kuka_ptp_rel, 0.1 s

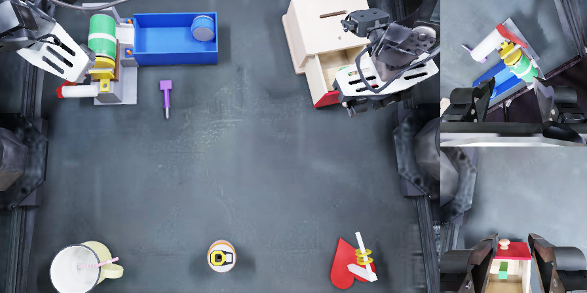R joints -27 -20 37 9 79 49, 61 -257 157, -19 -5 -98, -22 98 0, 39. L joints 23 -24 31 17 71 -33, 155 241 217, 33 -10 -94, 61 78 13, 59. Camera -108 3 744, 18 0 -98, -2 -100 0

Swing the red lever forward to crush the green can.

R: PTP_REL {A1 -2.10, A2 0.80, A3 -0.46, A4 -1.10, A5 -0.98, A6 -1.75}
R: GRIP(39.9)
L: PTP_REL {A1 -0.15, A2 -0.12, A3 -0.19, A4 -1.03, A5 0.70, A6 2.69}
L: GRIP(52.7)
